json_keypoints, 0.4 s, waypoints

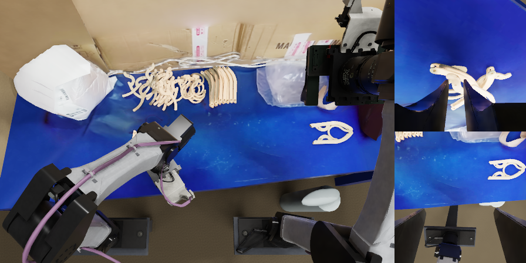R 279 -270 316, 46 2 -89, 3 -100 -1, 87. L 199 119 27, -9 14 -99, -56 81 17, 18. Camera 56 -13 811, 28 0 -96, 0 -100 0
{"right": {"points": [223.7, -272.2, 422.7, 277.9, -216.2, 316.9, 280.9, -323.2, 315.9]}, "left": {"points": [209.9, 101.7, 144.9, 187.9, 134.4, 30.0, 209.3, 103.5, 23.4]}}

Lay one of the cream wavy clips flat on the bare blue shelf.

{"left": {"points": [210.4, 101.6, 144.8, 193.3, 127.3, 28.4, 204.7, 110.9, 24.9]}}
